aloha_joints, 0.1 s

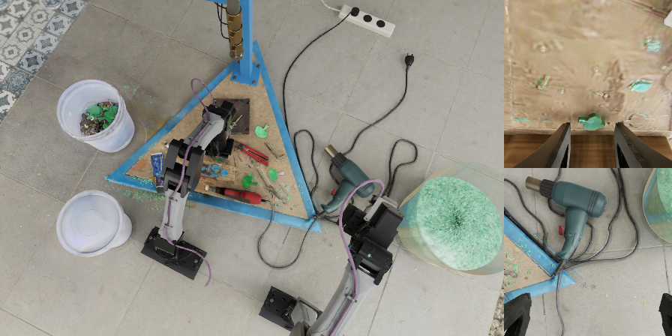R joints -6 80 91 -72 0 0, 318 -261 305, 48 -4 -88, -9 -100 0, 89. L joints 4 133 97 -71 4 -12, 364 247 19, -28 -9 -96, 29 -96 0, 31. Camera 77 -31 1291, 23 11 -97, 44 -90 0
[0.075, 2.316, 1.695, -1.241, 0.064, -0.205, 0.34, -0.106, 1.397, 1.591, -1.265, -0.004, -0.006, 1.00]

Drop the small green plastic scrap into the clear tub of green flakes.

[0.075, 2.332, 1.688, -1.229, 0.063, -0.204, 0.34, -0.106, 1.397, 1.591, -1.265, -0.004, -0.006, 1.00]
